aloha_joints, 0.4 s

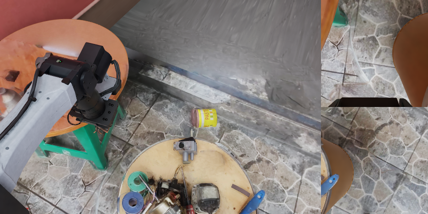R joints -14 77 97 -84 -6 -12, 274 -360 292, 45 0 -90, -1 -100 0, 98. L joints -18 125 118 -72 0 0, 447 166 121, 18 -5 -98, -31 -95 -1, 39. Camera 100 18 705, 55 -1 -83, -2 -100 0
[-0.317, 2.182, 2.061, -1.254, -0.008, 0.005, 0.39, -0.238, 1.347, 1.689, -1.460, -0.103, -0.209, 1.00]

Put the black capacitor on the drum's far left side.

[-0.430, 2.137, 1.990, -1.184, -0.006, -0.010, 0.00, -0.238, 1.347, 1.689, -1.460, -0.103, -0.209, 1.00]
